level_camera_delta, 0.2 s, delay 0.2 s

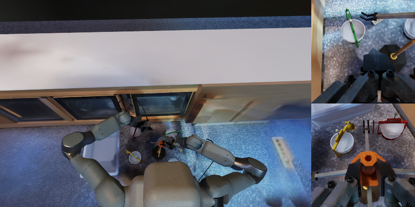R 54 1174 306, -69 71 16, 23 1 97, 18. L -21 1165 416, 65 76 -2, -3 0 -100, 0. Camera 1508, 1 87 50, 100 -1 0

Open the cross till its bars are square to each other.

R489505497500499500482 L500500500500500500500
